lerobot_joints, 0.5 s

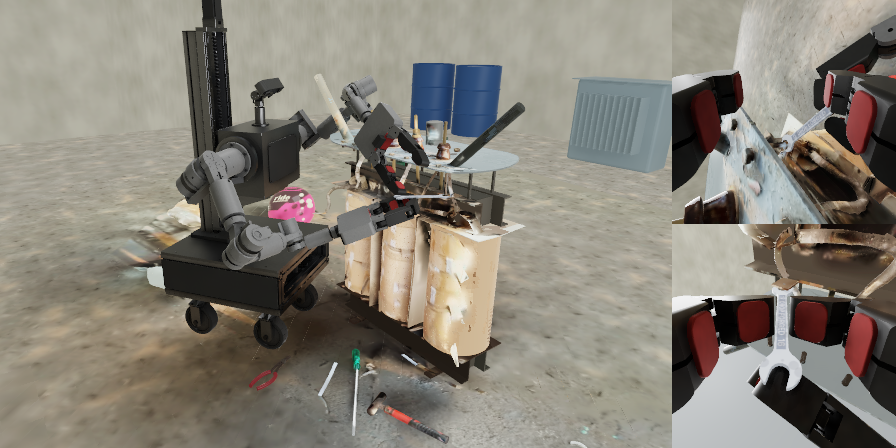R joints -49 63 9 -104 -74 58 -70, 653 -127 695, 86 36 36, -39 92 2, 2. L joints -39 99 13 -55 75 -43 -140, 625 -163 782, 65 -57 -50, -55 10 -83, 106. Camera 945 -1737 1199, -32 88 -34, 94 34 0
{"right_j1.pos": -49.1, "right_j2.pos": 62.7, "right_j3.pos": 8.7, "right_j4.pos": -104.1, "right_j5.pos": -73.9, "right_j6.pos": 57.7, "right_j7.pos": -69.7, "right_grip.pos": 2, "left_j1.pos": -39.0, "left_j2.pos": 98.6, "left_j3.pos": 13.1, "left_j4.pos": -54.9, "left_j5.pos": 75.0, "left_j6.pos": -42.7, "left_j7.pos": -140.5, "left_grip.pos": 100}

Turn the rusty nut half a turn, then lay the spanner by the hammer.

{"right_j1.pos": -52.3, "right_j2.pos": 71.0, "right_j3.pos": 10.0, "right_j4.pos": -102.1, "right_j5.pos": -73.4, "right_j6.pos": 63.9, "right_j7.pos": -79.1, "right_grip.pos": 0, "left_j1.pos": -41.0, "left_j2.pos": 99.0, "left_j3.pos": 13.0, "left_j4.pos": -55.3, "left_j5.pos": 74.8, "left_j6.pos": -45.6, "left_j7.pos": -139.7, "left_grip.pos": 100}
